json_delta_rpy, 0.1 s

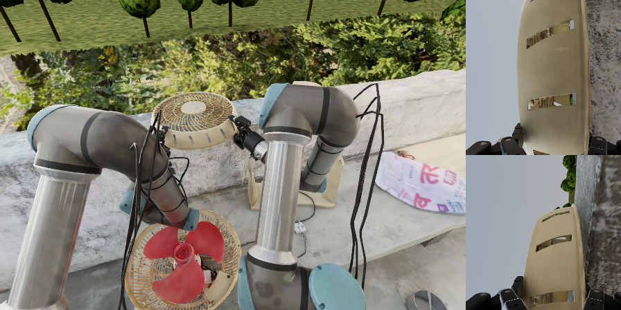R 661 -174 424, 87 48 15, 14 5 -99, 65. L 645 79 422, 91 -39 17, 16 -5 -99, 65. Camera -121 -1 937, 74 -17 -65, -23 -97 0

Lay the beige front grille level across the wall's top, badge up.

{"right": {"position": {"x": -0.1, "y": 0.1, "z": -0.9}, "grip": 0.29}, "left": {"position": {"x": 0.0, "y": 0.0, "z": -0.7}, "grip": 0.27}}
